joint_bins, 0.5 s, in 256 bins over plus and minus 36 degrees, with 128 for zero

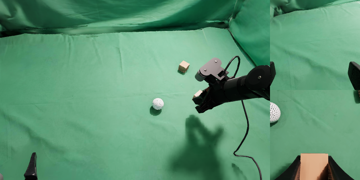R joints 7 92 -49 35 29 -60, 344 -198 80, 40 31 -86, 61 -79 0, 30. L joints -2 0 0 19 22 -4, 170 321 131, 96 8 -28, 2 -98 -20, 100. Camera 25 33 594, 58 -4 -82, -7 -100 0

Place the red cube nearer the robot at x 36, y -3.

151 152 89 111 139 157 61 128 128 128 128 128 128 255
